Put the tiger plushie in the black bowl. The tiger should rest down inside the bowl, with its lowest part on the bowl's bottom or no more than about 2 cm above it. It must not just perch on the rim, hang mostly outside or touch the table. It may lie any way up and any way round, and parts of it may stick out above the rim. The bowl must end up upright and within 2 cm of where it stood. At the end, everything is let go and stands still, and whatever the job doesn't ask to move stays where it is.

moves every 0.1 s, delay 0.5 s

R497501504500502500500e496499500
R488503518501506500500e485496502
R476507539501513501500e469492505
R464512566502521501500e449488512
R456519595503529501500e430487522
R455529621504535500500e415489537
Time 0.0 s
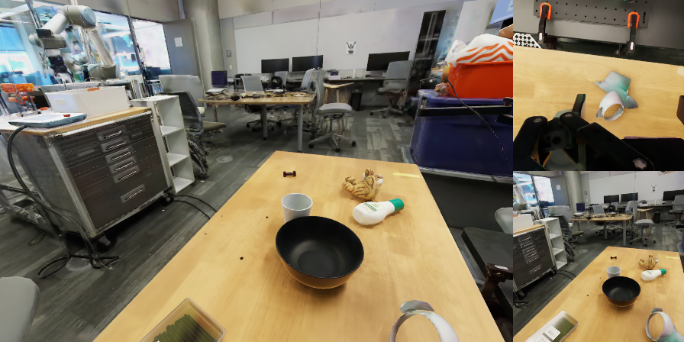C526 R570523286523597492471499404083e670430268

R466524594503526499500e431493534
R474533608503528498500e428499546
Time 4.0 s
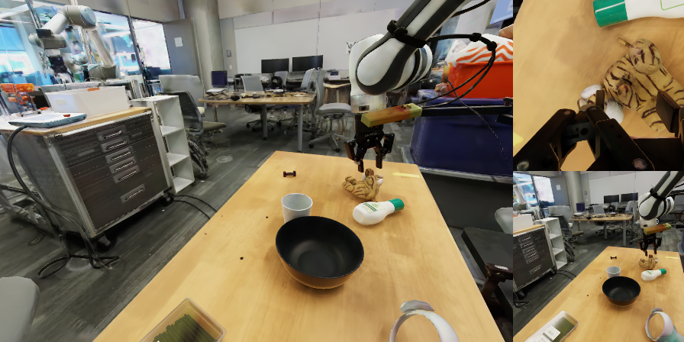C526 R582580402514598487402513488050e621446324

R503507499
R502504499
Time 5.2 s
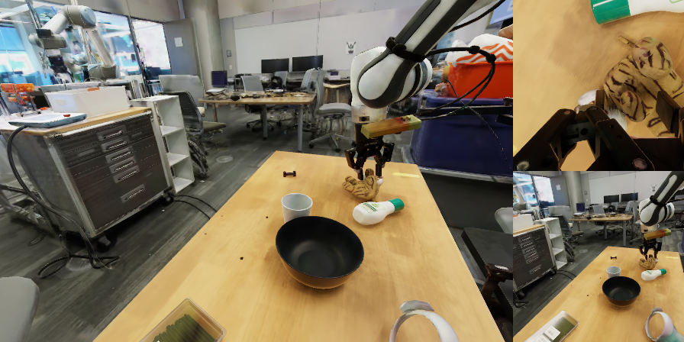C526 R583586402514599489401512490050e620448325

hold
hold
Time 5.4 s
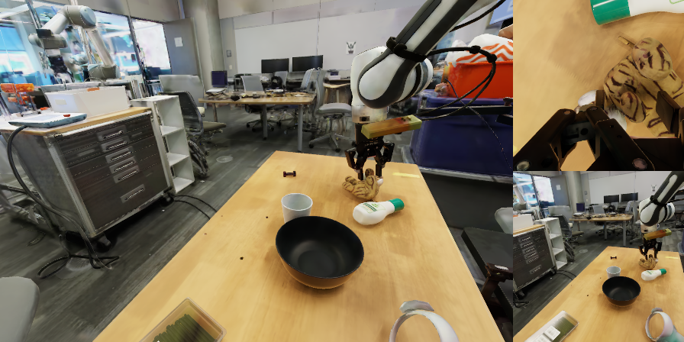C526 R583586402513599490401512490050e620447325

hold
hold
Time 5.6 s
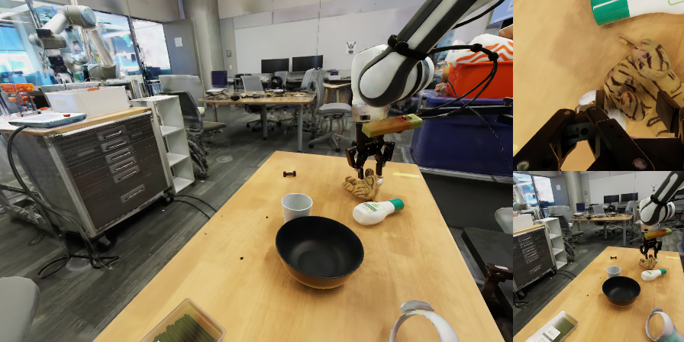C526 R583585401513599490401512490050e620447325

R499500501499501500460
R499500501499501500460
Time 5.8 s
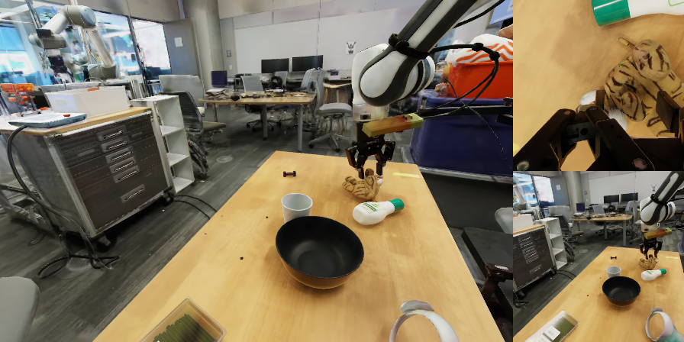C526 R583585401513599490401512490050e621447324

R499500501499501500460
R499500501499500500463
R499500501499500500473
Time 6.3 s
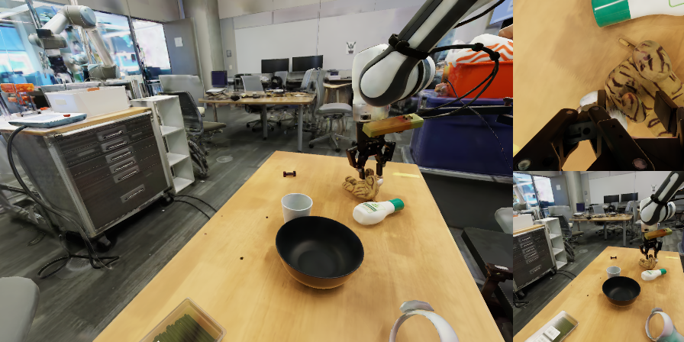C526 R584585401513599490401512490041e621446324

R499500501499500500481
R499486501499500500481
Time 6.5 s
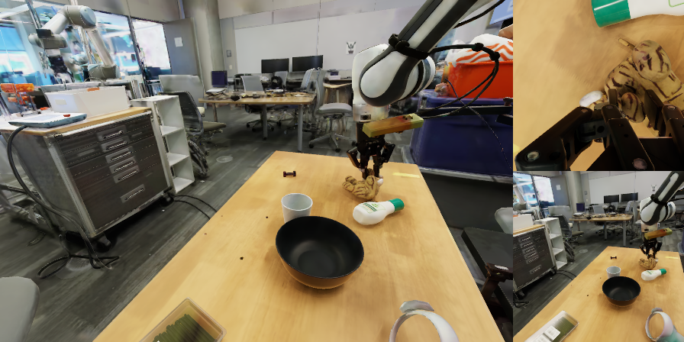C526 R584585401513599490401512490024e621446324

R499472501
R499460501
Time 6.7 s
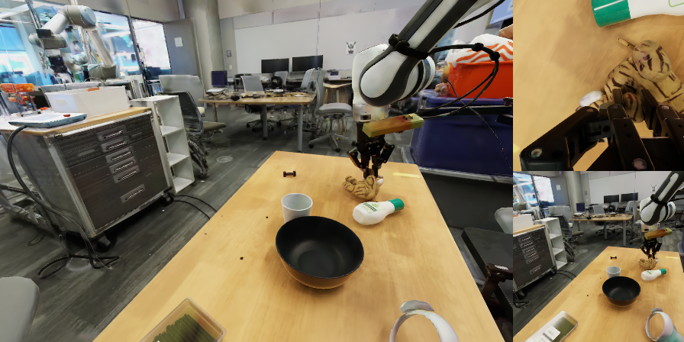C526 R584585401513599490401512490019e621446324

R499450499
R499448495500500501487
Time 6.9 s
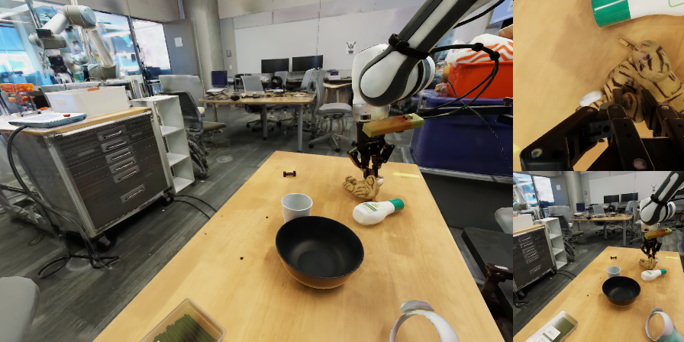C526 R584585401513599490401512490019e621446324

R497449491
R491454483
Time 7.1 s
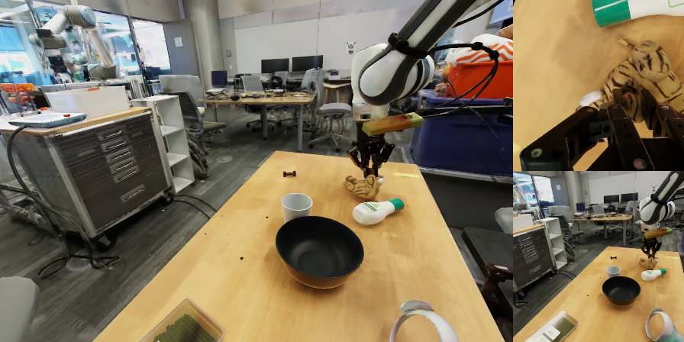C526 R584584401514598489401513490019e621446324

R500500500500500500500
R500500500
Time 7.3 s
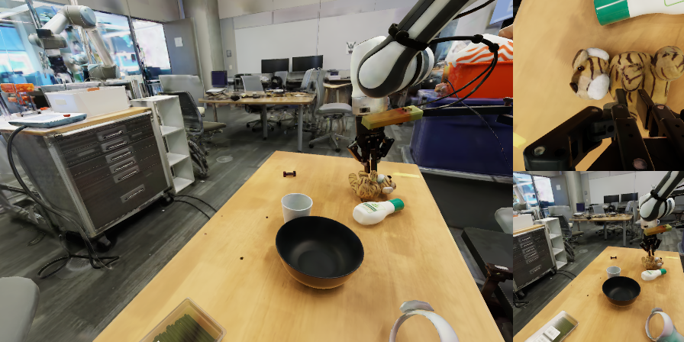C526 R583578402514598489401513490008e622445323

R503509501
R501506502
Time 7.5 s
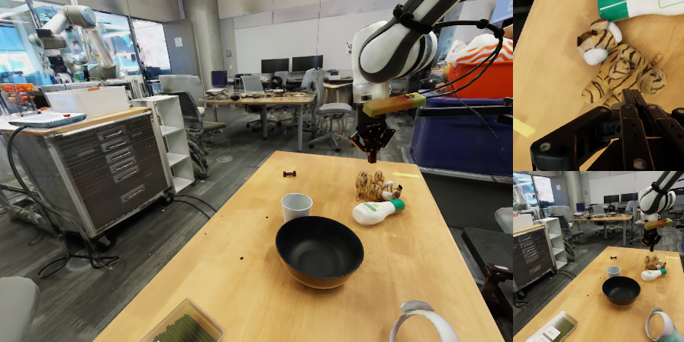C526 R583571403514598489401513491000e623442320

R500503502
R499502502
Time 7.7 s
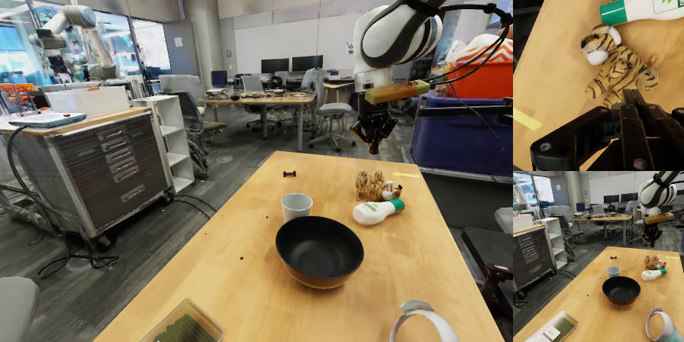C526 R583564402514598490401513490000e625440317

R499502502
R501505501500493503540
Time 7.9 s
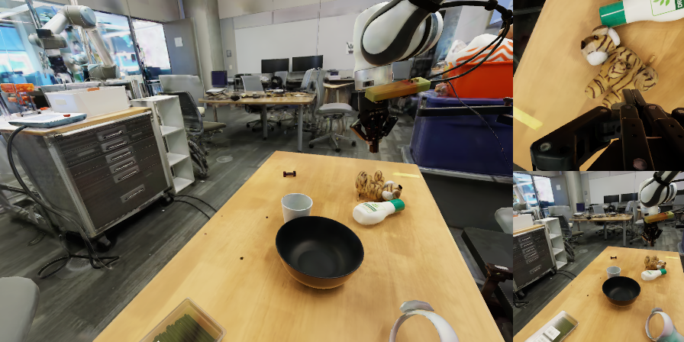C526 R583564402515598489401514491000e625440316

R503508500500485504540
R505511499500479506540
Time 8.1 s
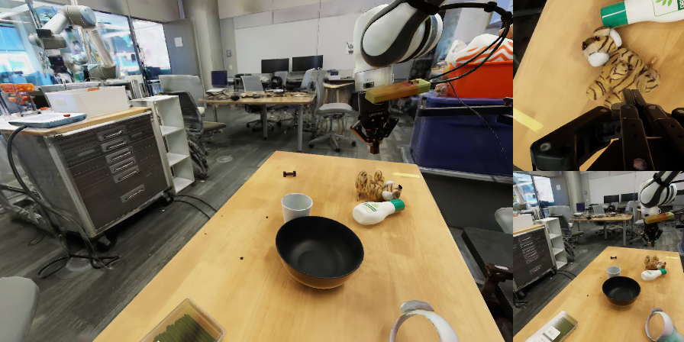C526 R583565402515598489401514491000e625440317

R506513496500476508538
R506514494500475508528
R505513492500474509519
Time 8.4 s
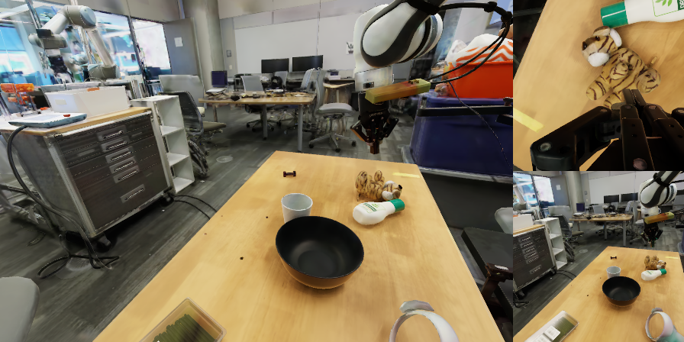C526 R583565402515598489401514490001e625440317

R503511491500474509510
R503510490500474509500
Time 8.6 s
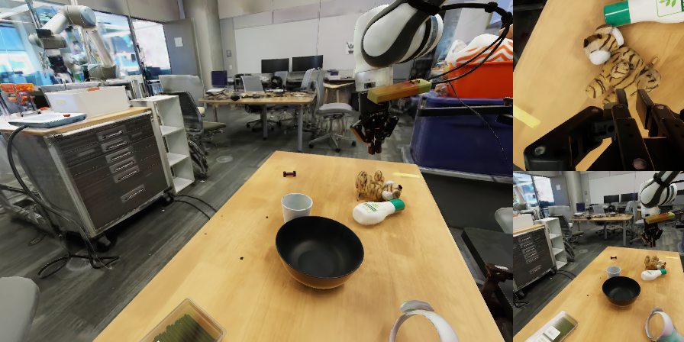C526 R584565402514598489402513484017e625440317

R502509490500474509500
R502508490500474510500
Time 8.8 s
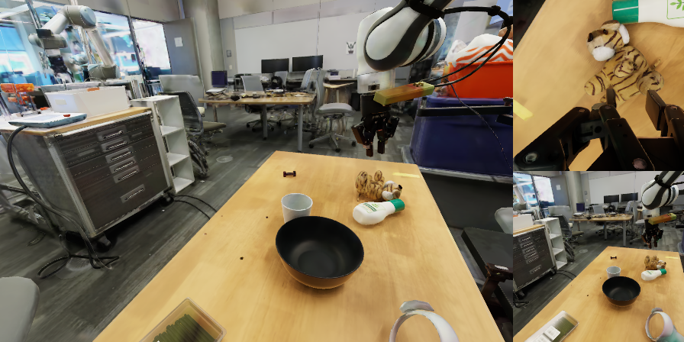C526 R585567402513599491404510473035e626440317

R502508491500474510500
R502508491500474510500
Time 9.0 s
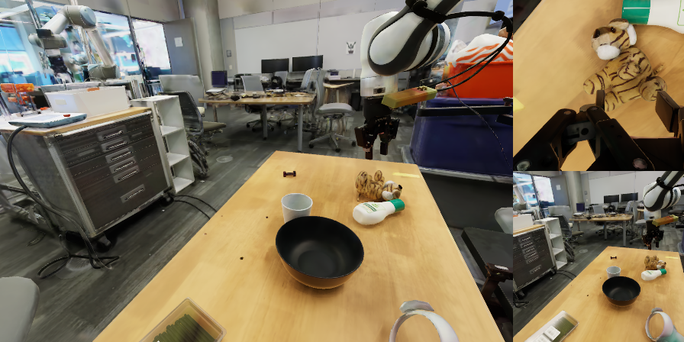C526 R586569402511599492408507461049e626440318

R502509491500474509500
R501509492501474509500
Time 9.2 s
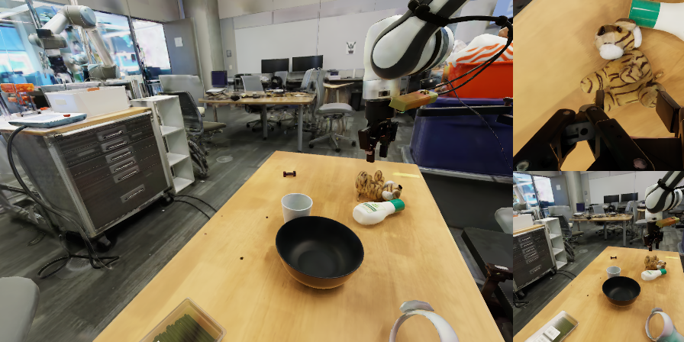C526 R586571402509599492414504450050e627440318

R499510493501474509500
R498511493501474509500
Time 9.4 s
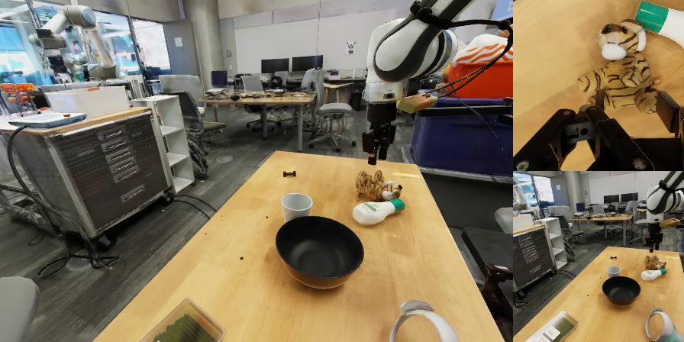C526 R587573401506600492421500439050e628440319

R498513494500474509500
R498514495500474509500
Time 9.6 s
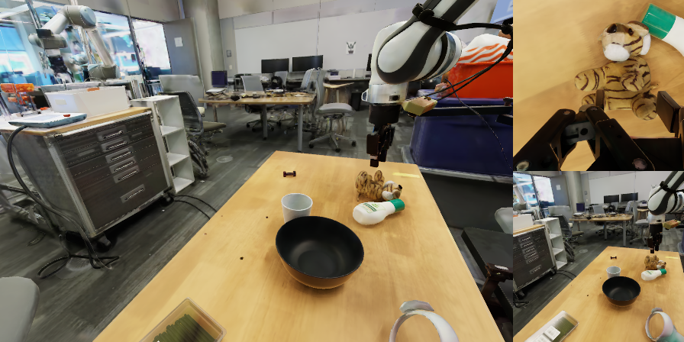C526 R587574400503600492429496430050e629440319

R497516496501479508500
R497516497501485506500
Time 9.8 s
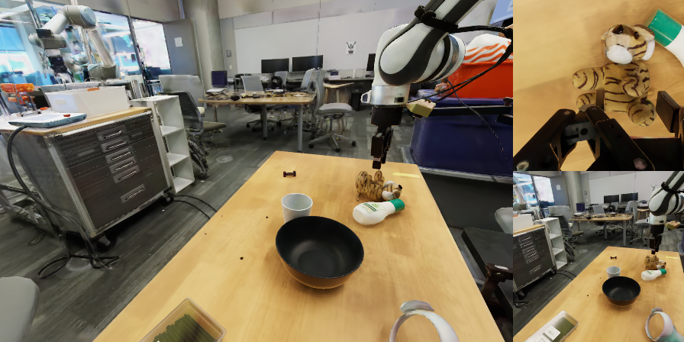C526 R588575400501600491436494423050e630440319

R496515497502490505500
R495513497502493504500
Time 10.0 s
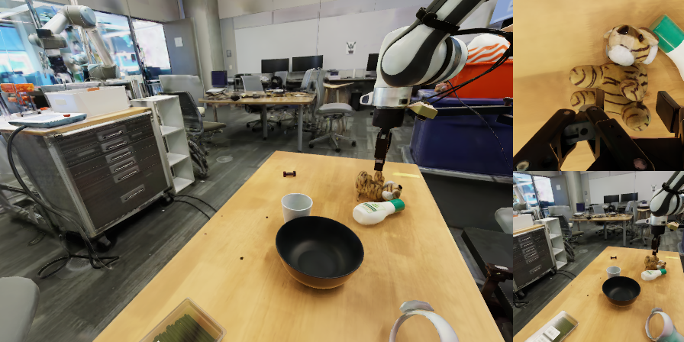C526 R588577399498600491449491414050e631440320

R495512497502494504500
R496512497501494504500
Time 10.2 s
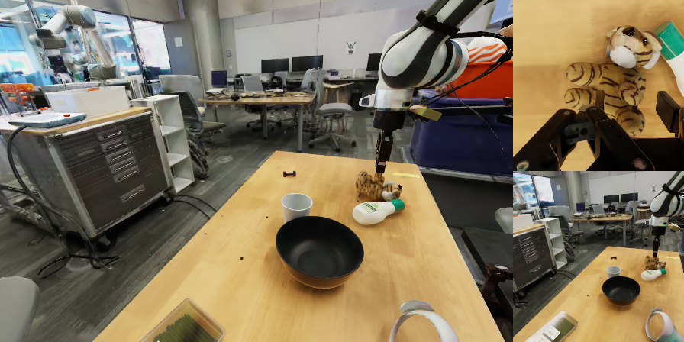C526 R588579398496599490461489409050e632441321

R497511497501495504500
R498508498501496503500
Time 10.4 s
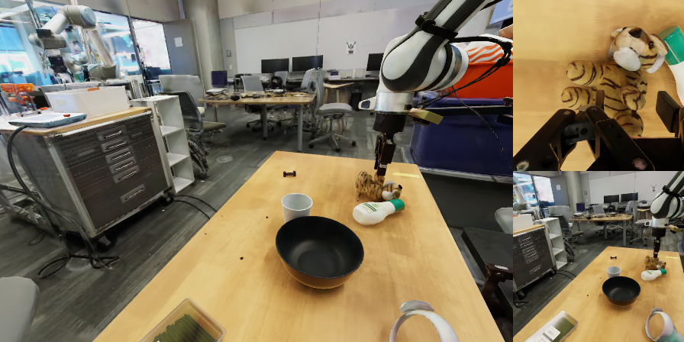C526 R588581398495599489467488406050e632441322

R498505499502498503500
R497503499502498503500
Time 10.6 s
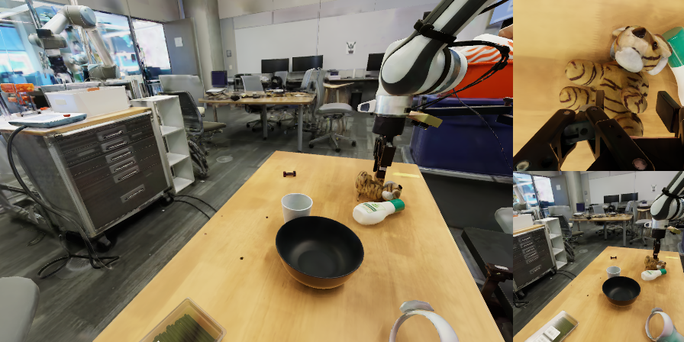C526 R588582398495599489470488405050e632442323

R497501499502498503500
R497501499502498503500
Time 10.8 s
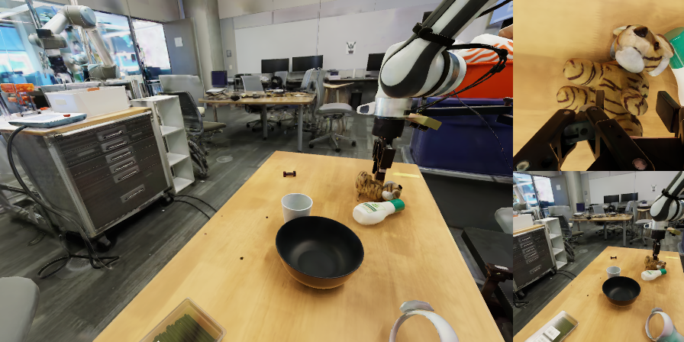C526 R587584398494599489472488405050e632443324

R499501498
R500501498
